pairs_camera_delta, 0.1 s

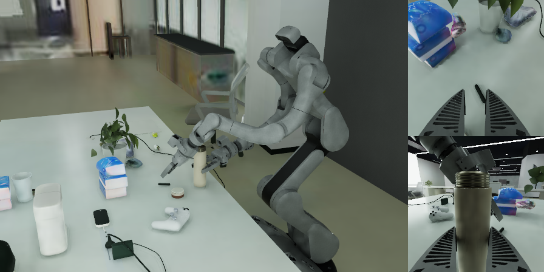R -25 159 1976, -77 40 -50, -62 -27 74, 72. L -186 184 1959, -55 63 55, 49 -30 82, 46. Camera 924, 0 -94 -34

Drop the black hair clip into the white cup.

R: position x=+0 y=+0 z=+0 rotation rx=+0.0 ry=+0.0 rz=+0.0 grip=-41 | L: position x=+0 y=-3 z=+7 rotation rx=-0.6 ry=+0.8 rz=-0.9 grip=-1
